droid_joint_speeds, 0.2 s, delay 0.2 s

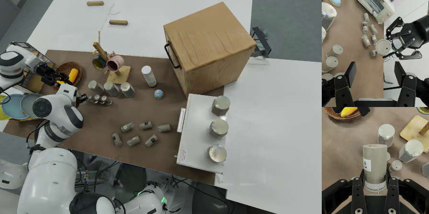R joints 35 -4 8 -126 1 155 6, 459 75 230, 39 36 -85, 63 -78 -4, 40. L joints -6 15 8 -100 -60 76 72, 525 174 270, -34 -85 -40, -70 -6 71, 68. Camera 246 -572 936, 31 23 -92, 20 -96 -17

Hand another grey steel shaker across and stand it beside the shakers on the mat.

[0.00, 0.00, 0.00, 0.00, -0.01, -0.02, 0.00, 1.00, -0.11, -0.06, -0.06, -0.16, -0.02, 0.18, 0.02, 0.23]
